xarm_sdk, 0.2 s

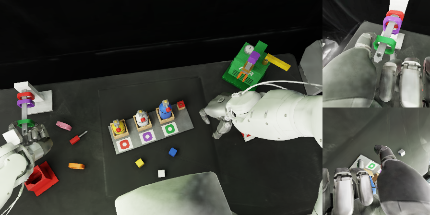R 388 -186 100, -28 0 -96, -95 -14 28, 41, tips -55 -70 201, -52 -119 200, -27 -76 100, -7 -79 93, 14 -82 85. L 502 398 130, 95 22 -24, -2 -70 -71, 51, tips -51 66 198, -50 128 198, -26 77 98, -6 78 94, 16 80 88. Camera 170 25 1028, 32 -6 -94, -18 -98 0
right.set_servo_cartesian([387.9, -186.2, 99.7, 163.7, 2.3, -82.0])
right.set_gripper_position(363)
right.move_thumb(-55.0, -69.7, 200.7)
right.move_index(-51.8, -119.1, 200.0)
right.move_middle(-27.4, -76.0, 99.8)
right.move_ring(-7.0, -78.7, 92.6)
right.move_little(13.9, -82.0, 84.5)
left.set_servo_cartesian([502.1, 398.2, 130.2, -108.3, -41.5, -64.7])
left.set_gripper_position(446)
left.move_thumb(-51.1, 65.7, 197.8)
left.move_index(-50.3, 128.4, 198.5)
left.move_middle(-25.8, 77.2, 98.4)
left.move_ring(-5.5, 78.3, 94.0)
left.move_little(15.9, 80.4, 88.2)

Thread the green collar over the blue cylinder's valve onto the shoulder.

right.set_gripper_position(380)
right.move_thumb(-55.0, -70.2, 200.6)
right.move_index(-51.6, -118.8, 199.9)
right.move_little(13.9, -81.9, 84.6)
left.set_servo_cartesian([488.0, 399.7, 130.2, -108.4, -41.4, -64.5])
left.set_gripper_position(50)
left.move_thumb(-51.2, 65.6, 197.8)
left.move_middle(-25.8, 77.2, 98.5)
